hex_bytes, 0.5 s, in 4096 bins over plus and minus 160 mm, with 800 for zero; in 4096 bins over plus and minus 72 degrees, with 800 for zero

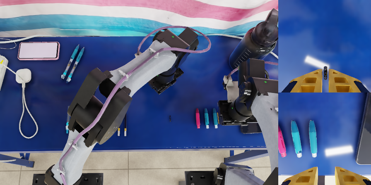R 276 784 190, 0 100 -1, 100 0 2, 17. L 78 806 304, -3 100 -4, 78 4 63, 3. Camera 847, 1 94 33, 100 -1 0

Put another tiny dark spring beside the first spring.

800800800800800800D5350A6E37F7807804A1CFFF
